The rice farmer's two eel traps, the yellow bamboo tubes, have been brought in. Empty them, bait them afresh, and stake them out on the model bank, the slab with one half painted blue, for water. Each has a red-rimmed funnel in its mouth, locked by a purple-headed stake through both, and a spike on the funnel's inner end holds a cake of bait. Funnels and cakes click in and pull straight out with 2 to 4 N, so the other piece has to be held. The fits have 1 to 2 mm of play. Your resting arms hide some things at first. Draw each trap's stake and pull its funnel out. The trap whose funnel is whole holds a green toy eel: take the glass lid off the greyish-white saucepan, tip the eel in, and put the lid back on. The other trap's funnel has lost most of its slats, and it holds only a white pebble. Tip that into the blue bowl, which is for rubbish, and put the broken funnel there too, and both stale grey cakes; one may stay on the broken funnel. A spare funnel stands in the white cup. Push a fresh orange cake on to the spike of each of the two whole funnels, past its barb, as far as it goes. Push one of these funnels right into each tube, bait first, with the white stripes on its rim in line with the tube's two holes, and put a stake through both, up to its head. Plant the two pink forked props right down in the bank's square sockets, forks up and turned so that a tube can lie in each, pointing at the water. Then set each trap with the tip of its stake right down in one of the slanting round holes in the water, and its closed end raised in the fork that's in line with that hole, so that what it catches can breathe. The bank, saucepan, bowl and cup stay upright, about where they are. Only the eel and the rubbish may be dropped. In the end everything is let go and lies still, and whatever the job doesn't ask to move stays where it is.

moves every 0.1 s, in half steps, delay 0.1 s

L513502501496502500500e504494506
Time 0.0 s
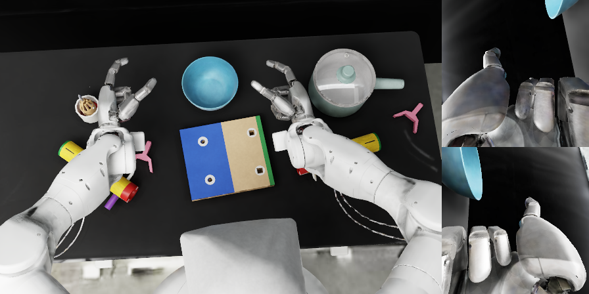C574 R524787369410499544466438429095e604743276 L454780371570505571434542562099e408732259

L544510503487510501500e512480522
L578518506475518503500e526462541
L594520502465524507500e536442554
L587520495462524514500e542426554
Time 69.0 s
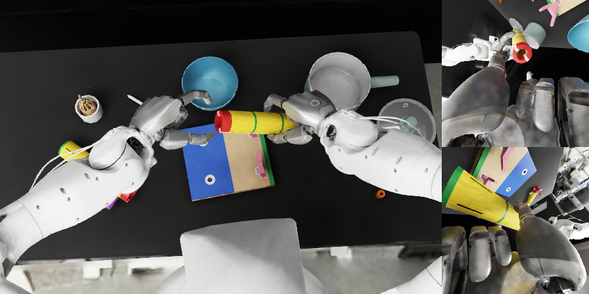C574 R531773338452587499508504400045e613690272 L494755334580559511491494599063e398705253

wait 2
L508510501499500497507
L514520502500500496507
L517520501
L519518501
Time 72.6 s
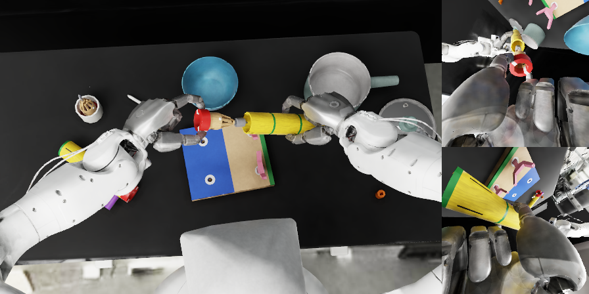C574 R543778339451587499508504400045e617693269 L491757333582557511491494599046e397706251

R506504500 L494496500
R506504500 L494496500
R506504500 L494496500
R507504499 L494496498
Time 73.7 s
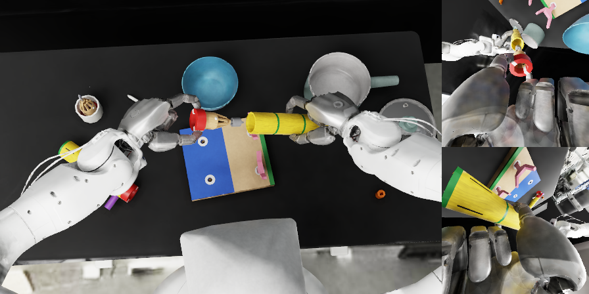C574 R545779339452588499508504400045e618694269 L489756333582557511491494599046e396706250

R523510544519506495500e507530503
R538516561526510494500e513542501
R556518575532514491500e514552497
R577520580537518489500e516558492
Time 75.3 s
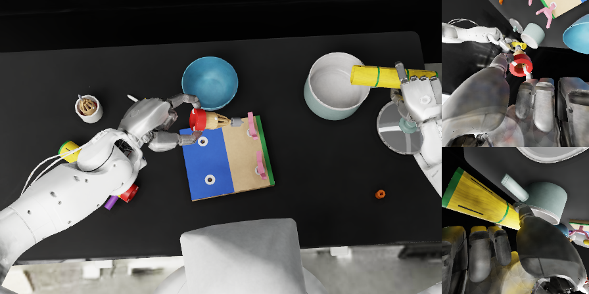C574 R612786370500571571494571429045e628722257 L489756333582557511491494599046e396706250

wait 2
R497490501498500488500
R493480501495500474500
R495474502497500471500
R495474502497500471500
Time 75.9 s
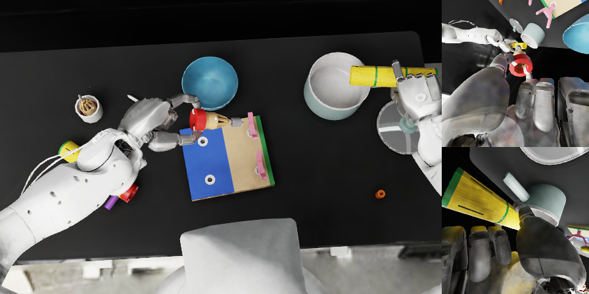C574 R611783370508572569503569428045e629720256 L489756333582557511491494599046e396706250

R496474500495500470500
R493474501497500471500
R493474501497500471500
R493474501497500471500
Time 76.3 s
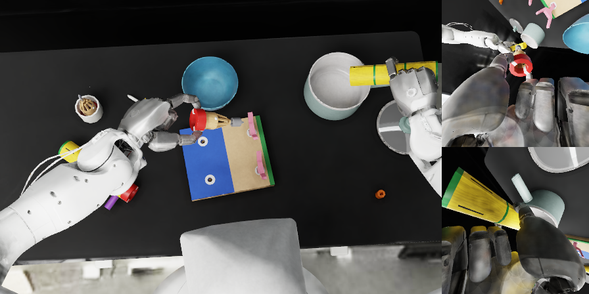C574 R609778371524570567518565426045e630718254 L489756333582557511491494599046e396706250

R488476502497500471500
R481480503495500470500
R486488503497500481500
R486488503499500482500
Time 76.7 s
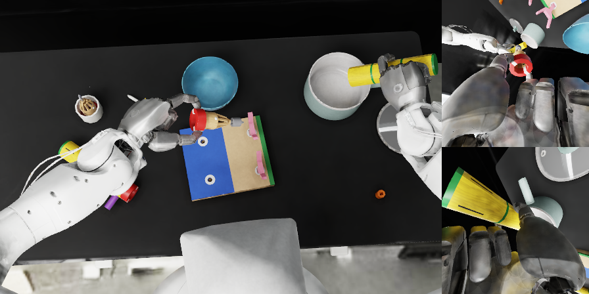C574 R606773371539565565531558424045e630716254 L489756333582557511491494599046e396706250

R482484501498500473500
R484486502499500482500
R487488501497500481500e491476516
R484484502496500472500e485462526
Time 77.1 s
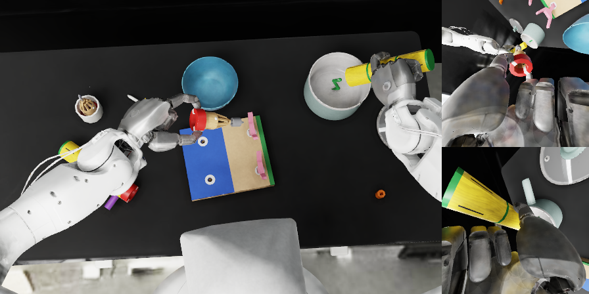C574 R603771371549559564540549423045e628714257 L489756333582557511491494599045e396706250

R484480506501500481500
R485484505499500480500
R482484501496500472500
R483482504499498482500
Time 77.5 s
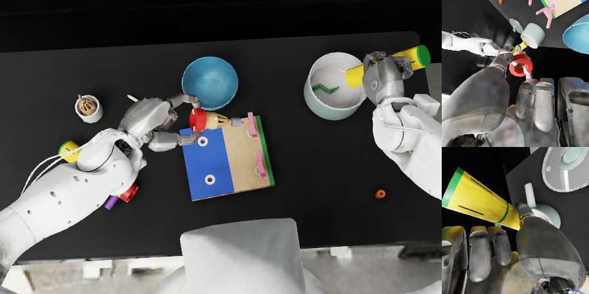C574 R600768371558552563547542422045e626709261 L489756333582557511491494599045e396706250

R495492502
Re495488507
Re495488507
R499496502
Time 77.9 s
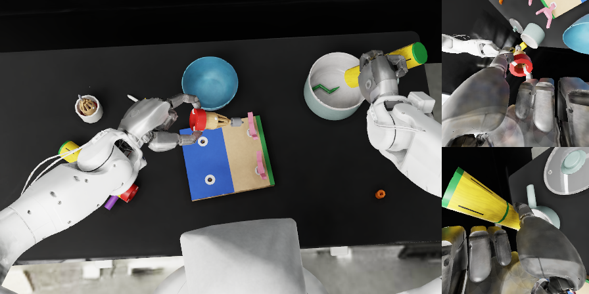C574 R598767372560549563550539423045e624705263 L489756333582557511491494599045e396706250

hold
hold
hold
hold
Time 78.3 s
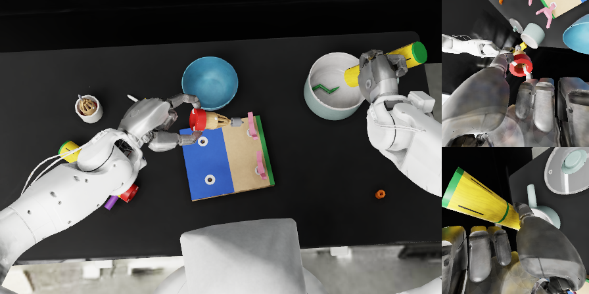C574 R598766372560549563550539423045e624705263 L489756333582557511491494599045e396706250

hold
hold
R496504488493502506500e502496494
R485510457477502519500e514490476
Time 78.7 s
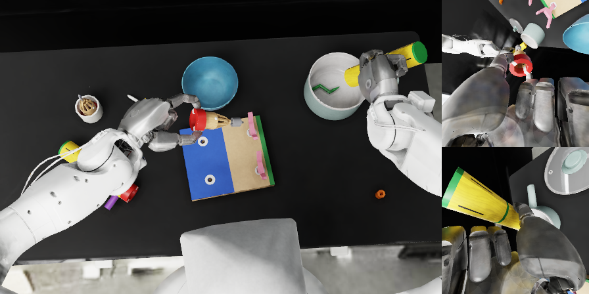C574 R598767371559551562549539422045e625704261 L489756333582557511491494599045e396706250

R464514420460502533500e525488454
R439512397453498541500e527492444
R425504398457492541500e523498449
R441498428473492530500e516500466
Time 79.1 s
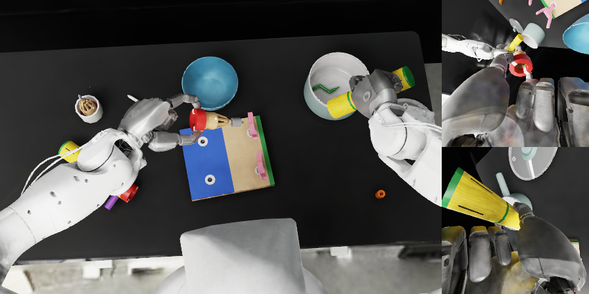C574 R588770354543579544542526413045e629703255 L489756333582557511491494599045e396706250

R475496472491496511500e506502485
R495498496
hold
hold
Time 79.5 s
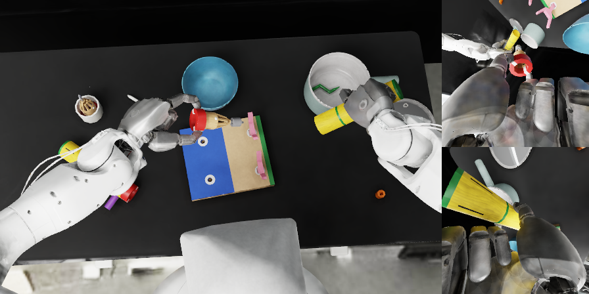C574 R583770348535586539542523412045e630703252 L489756333582557511491494599045e396706250

hold
R493522486491496505500e499500502
R472574454471488518500e495502511
R451622415452482532500e492506520
R442636385444482542500e489510526
R446618380447484543500e489512526
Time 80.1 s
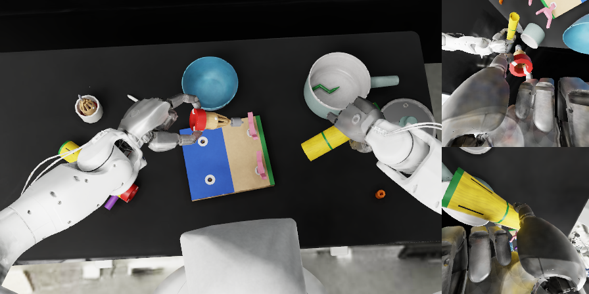C574 R576788335515597518548508413045e629704254 L489756333582557511491494599045e396706250

R458586398459490537500e490512524
R477550434475494524500e494508515
R493518475492498510500e498502506
R497502497
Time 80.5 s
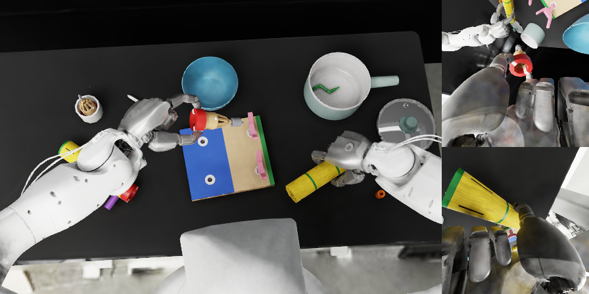C574 R569804318493599493553498415045e628706258 L489756333582557511491494599045e396706250

hold
hold
hold
R500512500
R500524500
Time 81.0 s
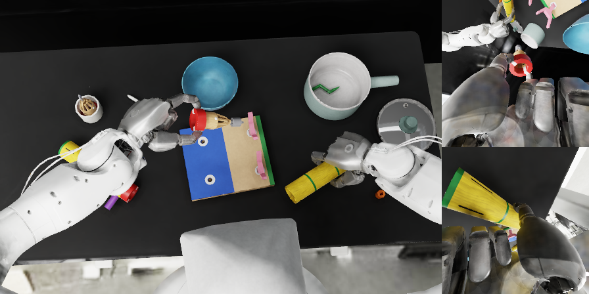C574 R568805318492599493553498415045e627706259 L489756333582557511491494599045e396706250

R500530500
R500528500
R499528497
R498518499
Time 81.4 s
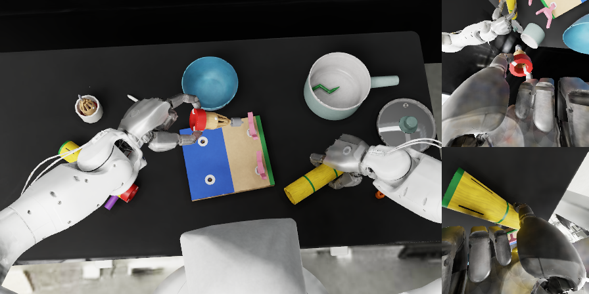C574 R568811318492599493553498415045e625707262 L489756333582557511491494599045e396706250

R500510500
R500510500
R500508500500500500529
R500502500500500500529
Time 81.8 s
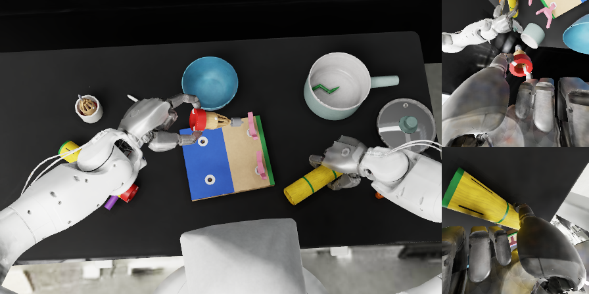C574 R568813318492599493553498415053e624708264 L489756333582557511491494599045e396706250

R500500500500500500515
hold
hold
hold
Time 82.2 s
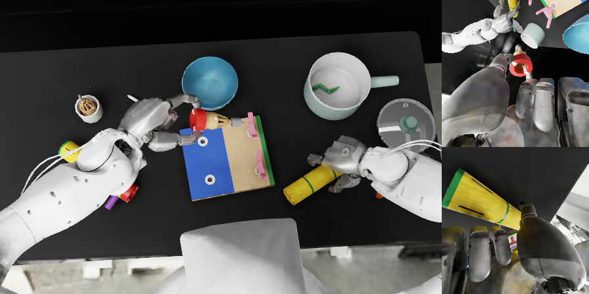C574 R568813318492599493553498415067e625708263 L489756333582557511491494599045e396706250

hold
R500488500
R502476501
R504472502
R502472501
R502478501
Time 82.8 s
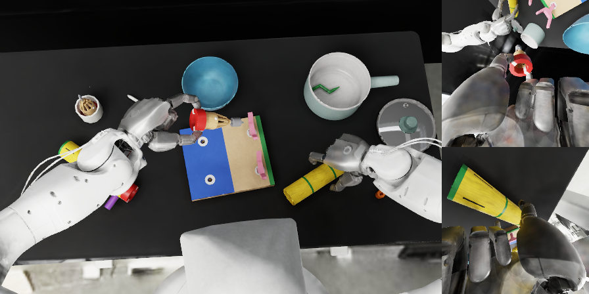C574 R569808318492599493553498415067e626706260 L489756333582557511491494599045e396706250

R502478501
R502474501
R504470502
R502482501
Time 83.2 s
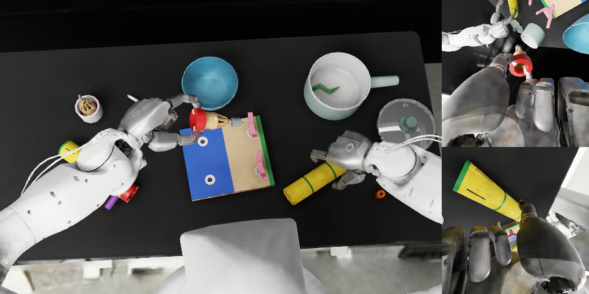C574 R569803318492599493553498415067e628705258 L489756333582557511491494599045e396706250

R500496500
hold
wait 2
R514502512499508497500e499498502
R550506542498526495500e498496506
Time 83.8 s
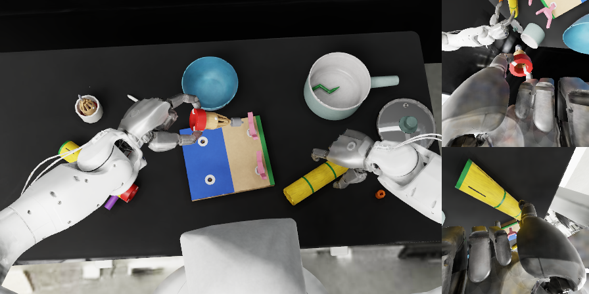C574 R570802319492599493552498415067e628705256 L489756333582557511491494599045e396706250

R596506577499548493500e495494507
R637502598498564488500e494490508
R665492603501574487500e494488510
R673480595505574489500e494488510
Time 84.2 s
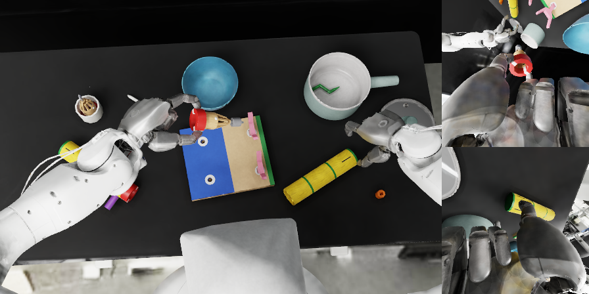C574 R593803335496600494515495401067e627704258 L489756333582557511491494599045e396706250

R662470578506568492500e494490510
R633468555505554493500e494492508
R583478530504532495500e496494505
R530490510501512498500e499498502
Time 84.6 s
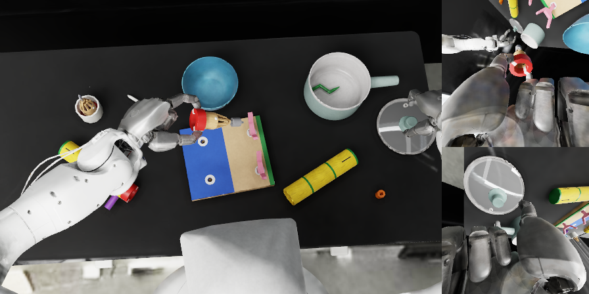C574 R626797349501600499469499405067e626702260 L489756333582557511491494599045e396706250

R503496503
R499500502
hold
hold
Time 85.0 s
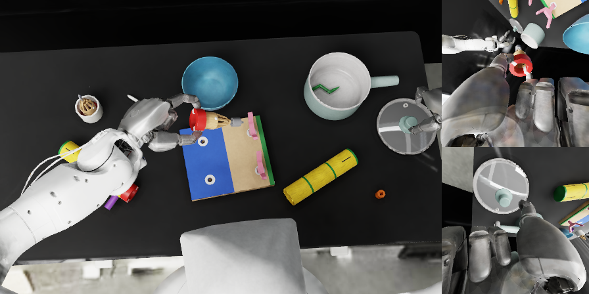C574 R627796349501600499468499405067e626702260 L489756333582557511491494599045e396706250

hold
hold
R500512500500500500487
R500524500500500500487
R499530497500500500495
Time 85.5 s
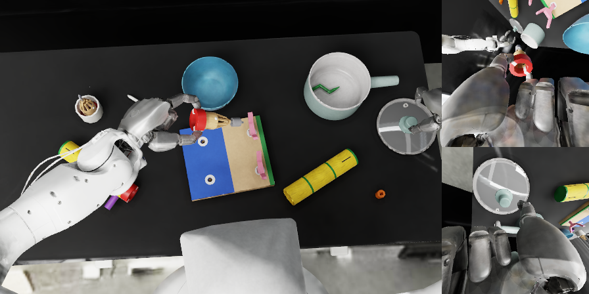C574 R626799350501600499467499405056e625703261 L489756333582557511491494599045e396706250

R499528497
R501520498
R500520500
R500526500
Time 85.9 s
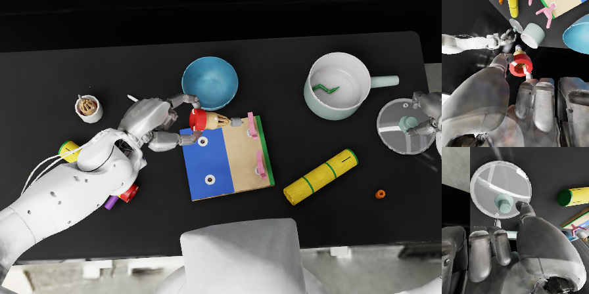C574 R626803349501600499467499405056e624705263 L489756333582557511491494599045e396706250

R501530498
R501530498
R500520500
R500508500498498499462
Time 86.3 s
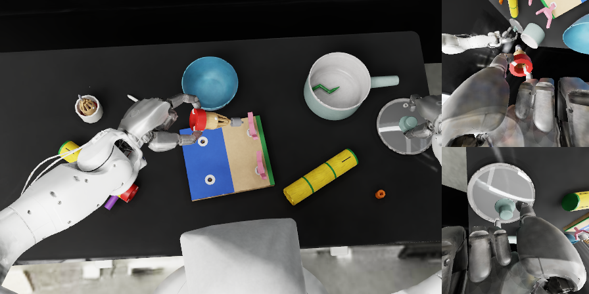C574 R626809349501600499467499405056e623707266 L489756333582557511491494599045e396706250

R500502500500500500462
R501502498500500500486
R501502498500500500494
R501500498500500500494
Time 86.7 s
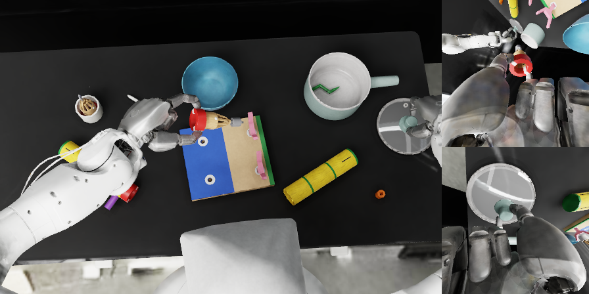C574 R626809349501600499468499405028e623707266 L489756333582557511491494599045e396706250

R500500500500500500494
R500488500500500500504
R500476500
R501470503
R501470503
R501470503
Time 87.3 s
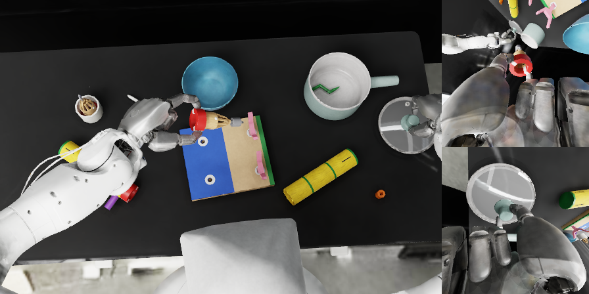C574 R626805349501600498468499405028e624705264 L489756333582557511491494599045e396706250

R499470502
R500470500
R501474503
R501474503
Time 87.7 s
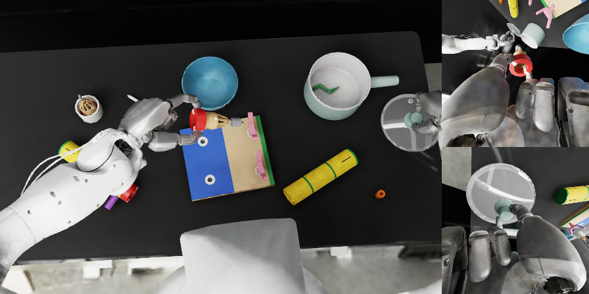C574 R626798349501600499468499405028e626702260 L489756333582557511491494599045e396706250

R499472502
R501470503
R501470503
R499470502
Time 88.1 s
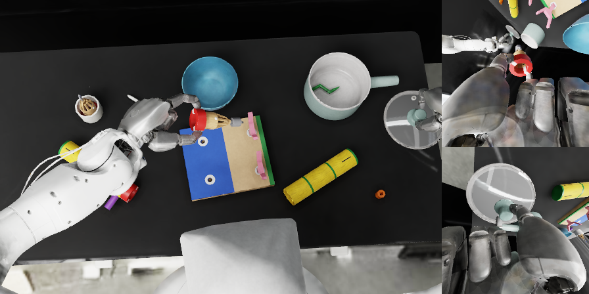C574 R626793349501600498468499405028e627700258 L489756333582557511491494599045e396706250

R499468502
R502468501
R501476503
R499488502
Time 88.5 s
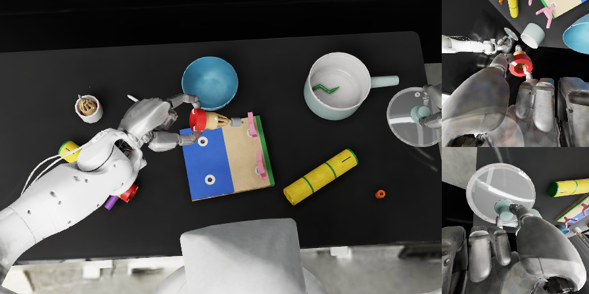C574 R626787349501600499468499405027e628699255 L489756333582557511491494599045e396706250

R500496500
hold
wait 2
R494494510e494494508
R478482532503504499500e482482527
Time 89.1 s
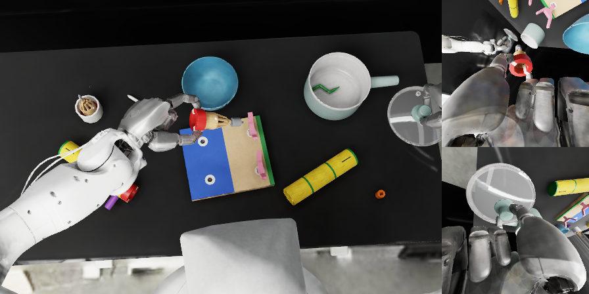C574 R626787349501600499468499405027e627698256 L489756333582557511491494599045e396706250

R453468556505508498500e464470550
R424464574505508498500e446464568
R393472581503508497500e430468579
R368484573502508501500e418474583
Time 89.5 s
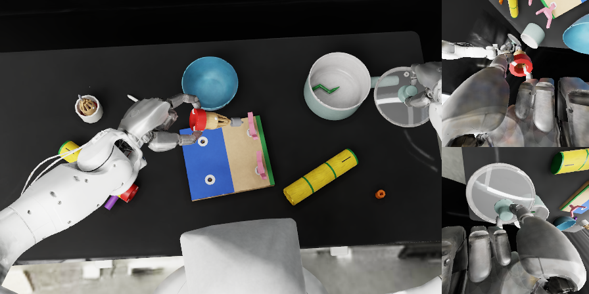C574 R614781362502600501462502408027e619693266 L489756333582557511491494599045e396706250

R356500560501506503500e412482576
R361512542498506504500e417494565
R382516523496504505500e430500549
R424512510e455502529
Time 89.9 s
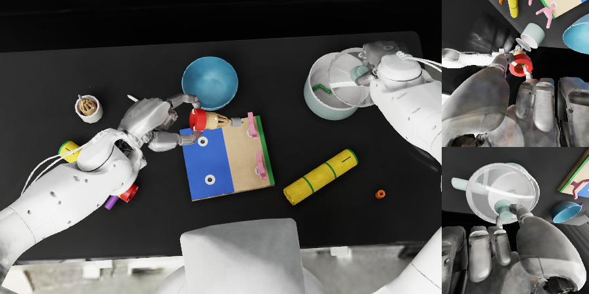C574 R583781373498600500457499410027e602690281 L489756333582557511491494599045e396706250

R470506505e482502512
R495502502
hold
hold
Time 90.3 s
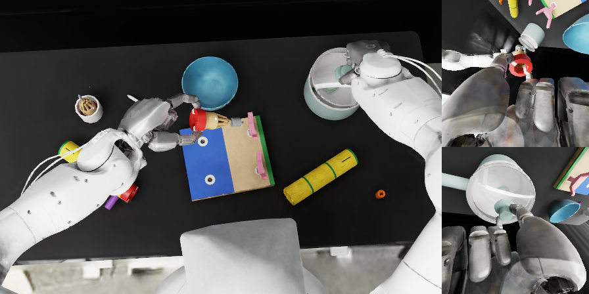C574 R579782373498600500457499410027e598690284 L489756333582557511491494599045e396706250

hold
R499512502498496499500
R499524502497492497500
R498530499497488497500
R500520500498492499500
R500514500
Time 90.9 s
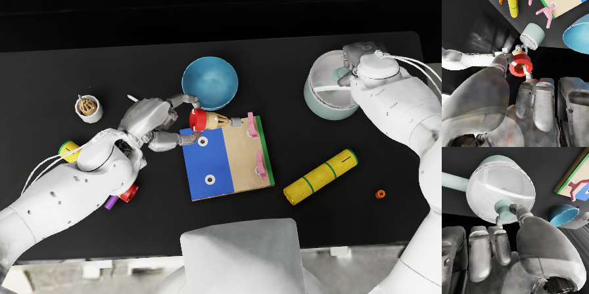C574 R579787374500600498462498407027e597693285 L489756333582557511491494599045e396706250

R500512500
R500508500501498498532
R500502500501498498532
R500500500500500500519
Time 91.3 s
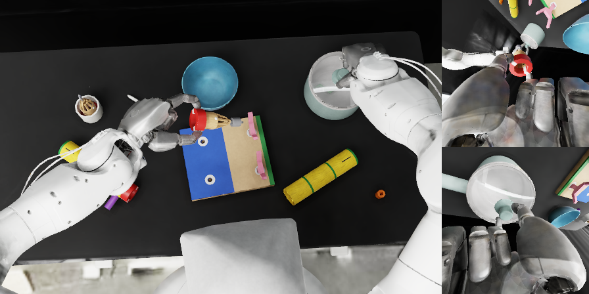C574 R579788374500600499463499407051e596694286 L489756333582557511491494599045e396706250

hold
hold
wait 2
R500490500
R500478500
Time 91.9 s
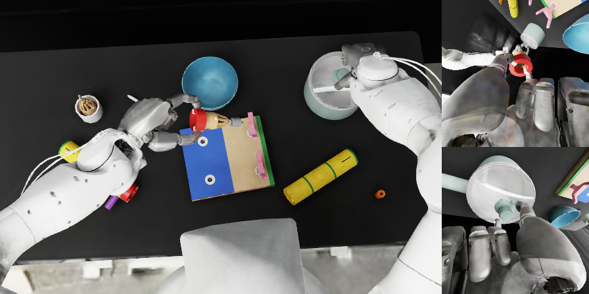C574 R579788374500600499463499407053e596693286 L489756333582557511491494599045e396706250

R500470500
R500470500
R502472501
R502472501
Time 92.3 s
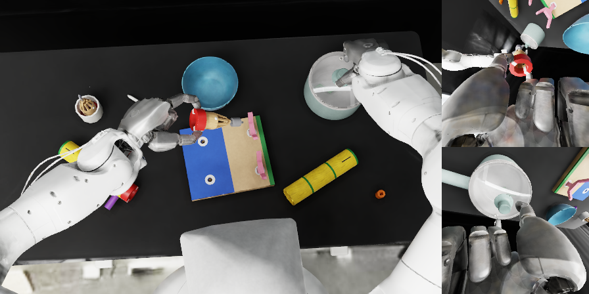C574 R579782374500600499463499407053e597690284 L489756333582557511491494599045e396706250

R500472500
R500472500
R502472501
R502472501
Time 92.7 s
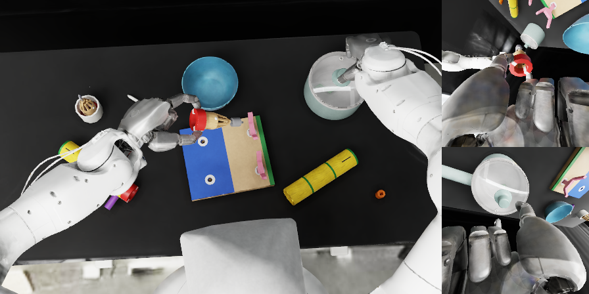C574 R579776374500600499463499407053e598687282 L489756333582557511491494599045e396706250

R500472500500500500511
R500472500500500500511
R500472500500500500506
R500472500
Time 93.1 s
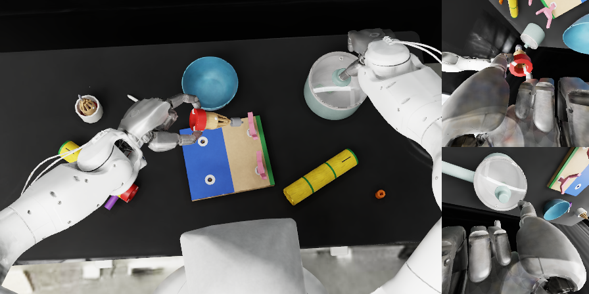C574 R579770374500600499463499407064e598684280 L489756333582557511491494599045e396706250

R500470500
R500470500
R500478500
R500490500
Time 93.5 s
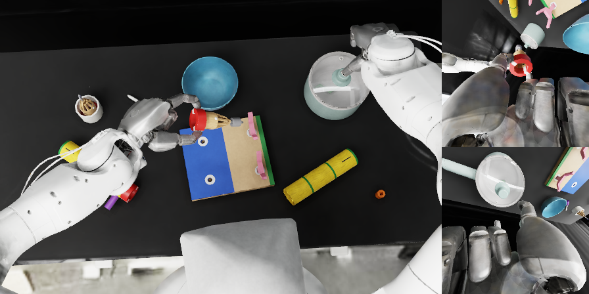C574 R579765374500600499463499407064e599682279 L489756333582557511491494599045e396706250

hold
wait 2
L494498508496498494500e500506500
L478490528487494484500e498516499
L459478548478492469500e497526497
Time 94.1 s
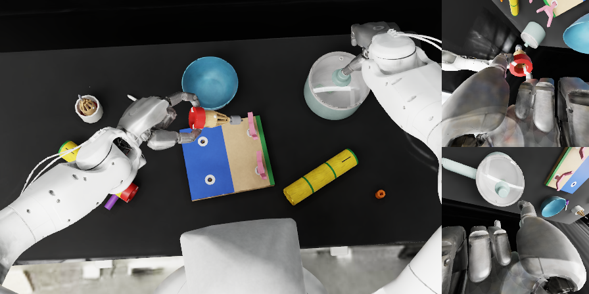C574 R579764374500600499463499407064e599681279 L488755335584554511490497599045e396707249

L445466555476490458500e497532497
L443464550481492457500e498530495
L457474532488494471500e499520497
L483490510496498490500e499508497
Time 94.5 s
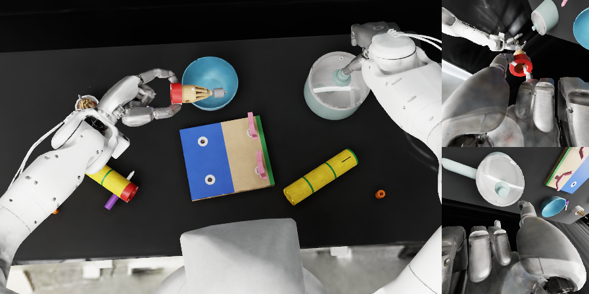C574 R579764374500600499463499407064e599681279 L476747346595529510485516598045e395712249

hold
hold
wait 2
R484508498498498506500e501506503
R438526487496490520500e505520509
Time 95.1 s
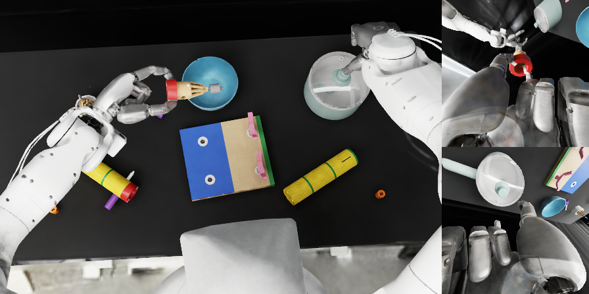C574 R578764374499600498463498407064e599683279 L476747346595528510485516598045e395713248

R381544473494482541500e510536513
R336544458493476558500e515554515
R313528444492476570500e520566515
R312500435493478579500e523574512
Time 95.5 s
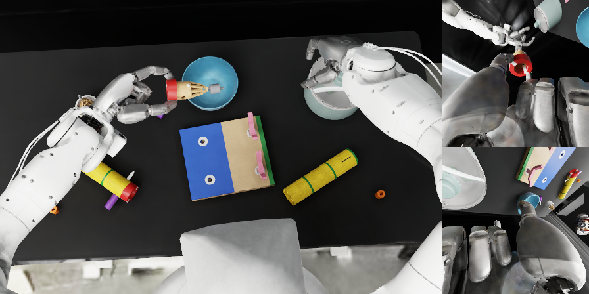C574 R550772367466594492480484403064e601690281 L476747346595528510485516598045e395713248

R330466436496480583500e524578505
R361436444501486582500e524576499
R399418456505492578500e525572493
R436412467506498570500e524564488
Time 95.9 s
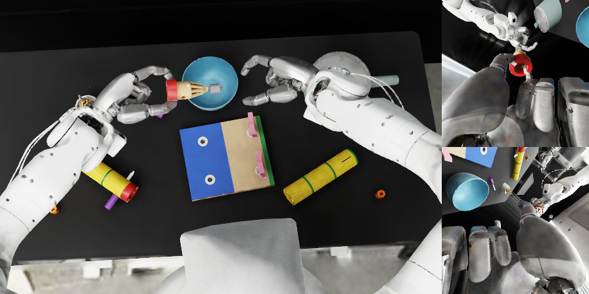C574 R515763355420558483506479402064e606705282 L476747346595528510485516598045e395713248

R466420477505502556500e521552485
R488438488505504541500e516536487
R498464495503504523500e509520493
R501486498501502507500e503508497
